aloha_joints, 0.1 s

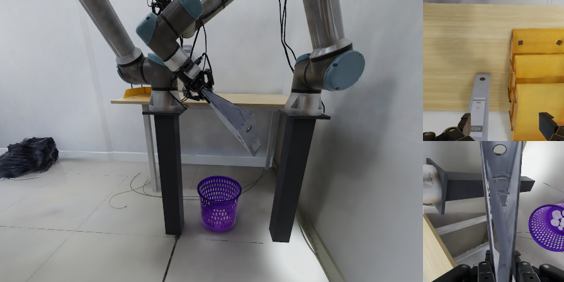R joints 188 -65 101 -84 -113 79, -88 96 68, 48 -55 -68, -28 65 -71, 27. L joints 73 -127 112 -102 -81 -17, 367 376 422, 49 2 -87, -4 100 0, 87. Camera -804 40 149, 94 6 -35, 7 -100 1
[1.277, -2.221, 1.948, -1.783, -1.414, -0.289, 0.99, 3.288, -1.131, 1.759, -1.469, -1.978, 1.375, 0.31]

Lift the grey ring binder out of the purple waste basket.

[1.277, -2.221, 1.948, -1.783, -1.414, -0.289, 1.00, 3.392, -1.003, 1.578, -1.185, -2.090, 1.395, 0.00]
